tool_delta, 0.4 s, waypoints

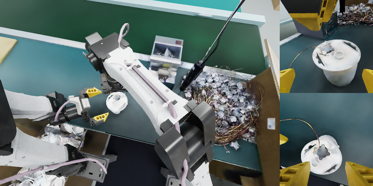R -87 476 229, -6 99 8, 99 5 12, 49. L -161 530 191, 91 15 39, 38 13 -92, 94. Camera 596, 0 91 41, 100 1 0

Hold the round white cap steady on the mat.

R500500500500500500499 L499514514501507487500
